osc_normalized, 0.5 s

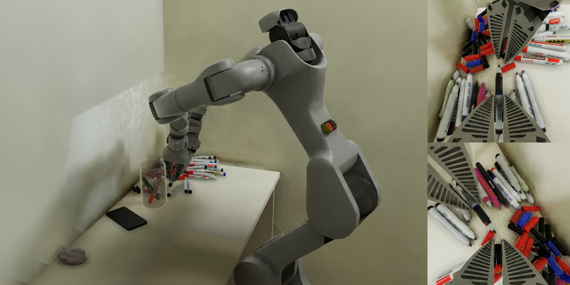R 617 -215 21, 11 34 -94, 99 -11 8, 13. L 571 -122 34, 33 -20 -92, -84 -52 -18, 15. Base. Camera -741 1301 894, 57 -74 -34, -79 -61 0

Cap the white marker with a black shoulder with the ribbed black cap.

[0.003, 0.005, 0.284, -0.008, 0.001, -0.098, 1.00, -0.058, -0.032, 0.339, -0.285, -0.002, 0.401, 1.00, 0.000, 0.000, 0.000]
